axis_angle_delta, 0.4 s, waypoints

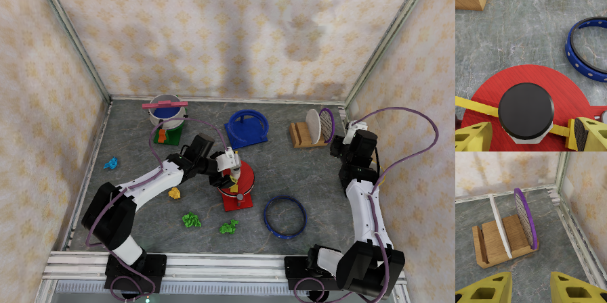R 387 -398 231, 83 -20 -53, -23 -97 1, 23. L 297 -21 136, 14 -74 -65, -98 -19 1, 61. Camera -108 11 995, 50 -1 -87, 1 -100 2

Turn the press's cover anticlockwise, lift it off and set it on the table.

right position: 0.0 0.0 0.0; gripper: 2.4
left position: 0.6 -0.3 -1.0; rotation: -0.85 -0.49 0.22 0.4; gripper: 6.2
